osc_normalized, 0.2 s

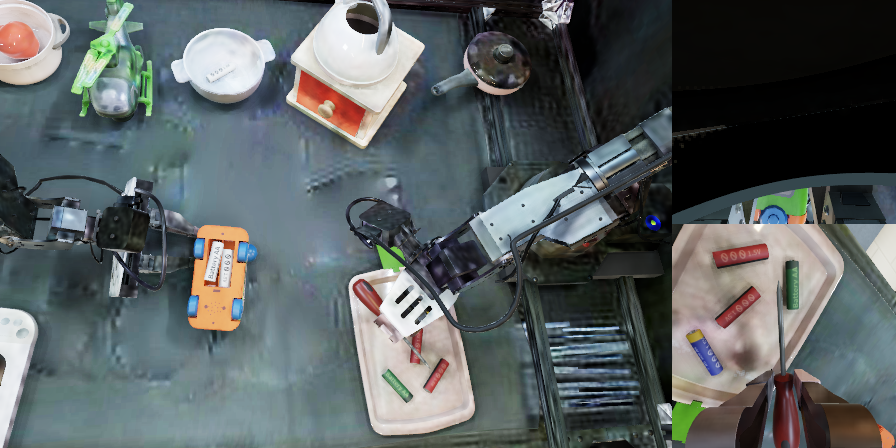R -156 -187 76, -21 26 -94, -58 75 33, 15. L -36 59 14, -4 -91 -41, 98 -12 16, 22. Camera -253 3 713, 33 -18 -92, -7 -98 17

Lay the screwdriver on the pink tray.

[-0.002, -0.024, -0.091, -0.164, -0.078, -0.123, 1.00, 0.000, 0.000, 0.000, 0.000, 0.000, 0.000, 1.00]
